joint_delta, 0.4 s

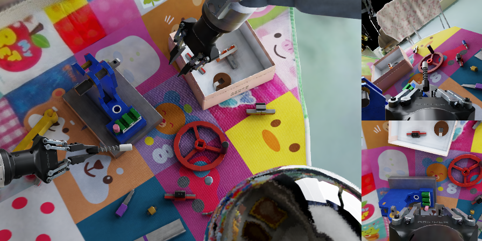R joints -119 -44 84 102 -131 19 49, 479 -92 236, 11 41 -90, -95 -21 -21, 29. L joints -9 -23 64 -90 -29 -38 45, 421 127 137, 0 -87 -49, -81 29 -52, 14. Camera 33 93 1113, 35 -15 -92, -40 -92 0

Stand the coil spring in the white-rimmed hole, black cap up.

R500500500500500500500501 L441429461512586524584486
